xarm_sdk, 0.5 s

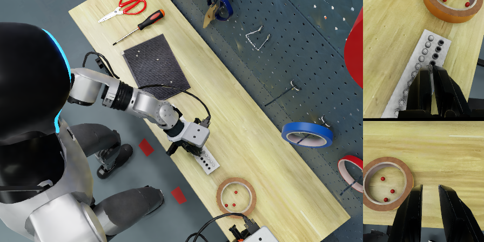R 264 -324 102, 70 7 -71, 10 -99 -1, 17. L 264 -88 33, 25 -68 -69, -88 -45 13, 5. Camera 144 -193 873, 15 23 -96, 85 -53 0
right.set_servo_cartesian([263.8, -324.1, 102.3, -179.5, -44.6, 5.4])
right.set_gripper_position(174)
left.set_servo_cartesian([264.4, -87.7, 33.3, 169.3, -45.4, -55.3])
left.set_gripper_position(50)

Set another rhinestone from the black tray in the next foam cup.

right.set_servo_cartesian([263.9, -324.0, 102.3, -179.4, -44.6, 5.3])
right.set_gripper_position(173)
left.set_servo_cartesian([261.7, -96.4, 38.4, 169.0, -46.4, -56.2])
left.set_gripper_position(0)
